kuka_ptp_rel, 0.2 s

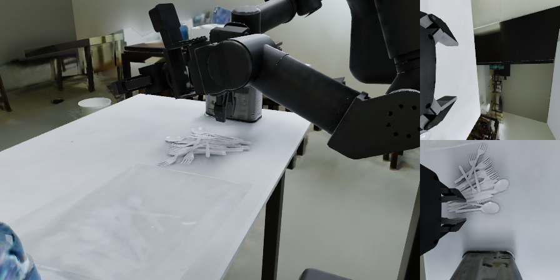R joints -61 -34 91 -106 -143 11 -79, 346 -52 71, 5 -2 -100, -6 -100 2, 41. L joints 19 10 2 -135 9 38 -5, 454 213 201, 94 -17 -30, -17 -99 1, 107. Camera -50 860 392, 40 -84 -37, -90 -44 0

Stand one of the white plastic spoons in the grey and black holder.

R: PTP_REL {A1 -0.77, A2 2.58, A3 -0.33, A4 5.41, A5 -1.35, A6 0.21, A7 -0.43}
R: GRIP(42.1)
